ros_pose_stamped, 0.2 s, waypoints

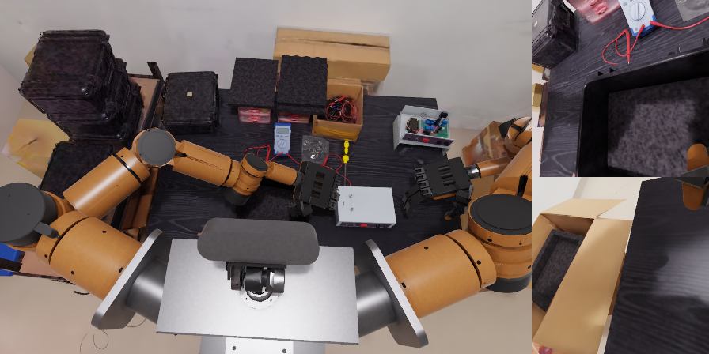R 271 -599 93, -42 -34 -84, -48 -71 52, 106, tips -94 -60 159, -145 -172 147, -120 -193 144, -37 -90 44, -18 -109 36. L 272 -126 131, 15 44 -88, 56 -77 -29, 106, tips -95 62 159, -144 173 147, -120 194 144, -37 91 42, -19 109 35. Camera -141 -19 1194, 42 3 -91, 5 -100 -1
right_pose: {position: {x: 0.2711, y: -0.5992, z: 0.0934}, orientation: {x: 0.911, y: -0.301, z: -0.152, w: 0.238}}
right_gripper: {position: 0.1062}
right_thumb: {thumb_x: -0.0943, thumb_y: -0.0604, thumb_z: 0.1594}
right_index: {index_x: -0.1446, index_y: -0.1718, index_z: 0.1472}
right_middle: {middle_x: -0.1204, middle_y: -0.1927, middle_z: 0.1440}
right_ring: {ring_x: -0.0366, ring_y: -0.0900, ring_z: 0.0439}
right_little: {little_x: -0.0185, little_y: -0.1088, little_z: 0.0361}
left_pose: {position: {x: 0.2717, y: -0.1263, z: 0.1310}, orientation: {x: -0.931, y: -0.272, z: -0.141, w: 0.198}}
left_gripper: {position: 0.1063}
left_thumb: {thumb_x: -0.0952, thumb_y: 0.0615, thumb_z: 0.1586}
left_index: {index_x: -0.1441, index_y: 0.1726, index_z: 0.1470}
left_middle: {middle_x: -0.1198, middle_y: 0.1935, middle_z: 0.1442}
left_ring: {ring_x: -0.0372, ring_y: 0.0906, ring_z: 0.0416}
left_little: {little_x: -0.0185, little_y: 0.1091, little_z: 0.0345}

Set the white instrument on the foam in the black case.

right_pose: {position: {x: 0.2711, y: -0.5993, z: 0.0841}, orientation: {x: 0.912, y: -0.295, z: -0.157, w: 0.237}}
right_gripper: {position: 0.1054}
right_thumb: {thumb_x: -0.0943, thumb_y: -0.0596, thumb_z: 0.1599}
right_index: {index_x: -0.1445, index_y: -0.1717, index_z: 0.1472}
right_middle: {middle_x: -0.1196, middle_y: -0.1919, middle_z: 0.1443}
right_ring: {ring_x: -0.0369, ring_y: -0.0901, ring_z: 0.0434}
right_little: {little_x: -0.0184, little_y: -0.1088, little_z: 0.0364}
left_pose: {position: {x: 0.2719, y: -0.1258, z: 0.1091}, orientation: {x: -0.933, y: -0.269, z: -0.127, w: 0.202}}
left_gripper: {position: 0.1059}
left_thumb: {thumb_x: -0.0950, thumb_y: 0.0618, thumb_z: 0.1584}
left_index: {index_x: -0.1433, index_y: 0.1718, index_z: 0.1475}
left_middle: {middle_x: -0.1190, middle_y: 0.1927, middle_z: 0.1447}
left_ring: {ring_x: -0.0372, ring_y: 0.0907, ring_z: 0.0421}
left_little: {little_x: -0.0182, little_y: 0.1091, little_z: 0.0353}
